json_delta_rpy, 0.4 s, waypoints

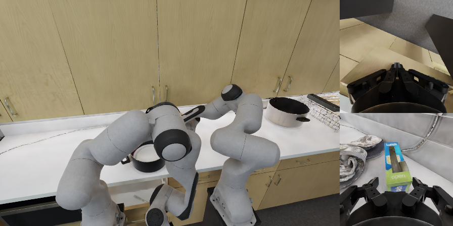R 672 -99 54, 60 56 -57, 70 -71 4, 85. L 66 46 -100, 48 -9 -87, -29 92 -25, 1. Camera -451 86 889, 83 -16 -53, -19 -98 0

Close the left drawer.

{"right": {"position": {"x": 0.0, "y": 0.1, "z": 0.1}}, "left": {"position": {"x": 15.7, "y": -0.7, "z": 1.7}, "rotation": {"roll": 0.2, "pitch": -1.1, "yaw": -0.1}, "grip": 0.00}}
